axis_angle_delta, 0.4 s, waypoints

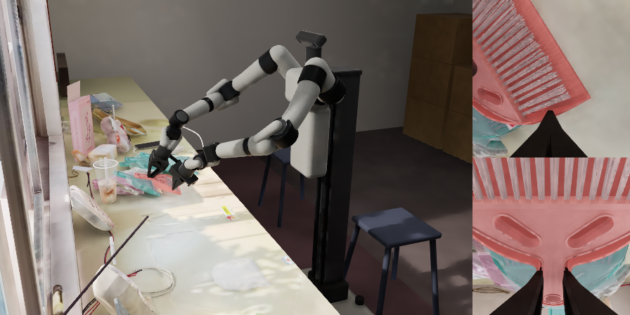R 603 -151 64, 51 -8 -85, 15 99 -1, 17. L 526 -69 34, 38 -43 -82, -53 62 -58, 0. Camera 927 1693 812, -33 -88 -34, -94 35 0

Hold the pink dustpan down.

right position: -0.1 -0.1 0.4; rotation: 0.05 0.32 0.95 0.6; gripper: 0.0
left position: -0.1 0.1 -0.6; rotation: 0.45 0.86 0.24 0.6
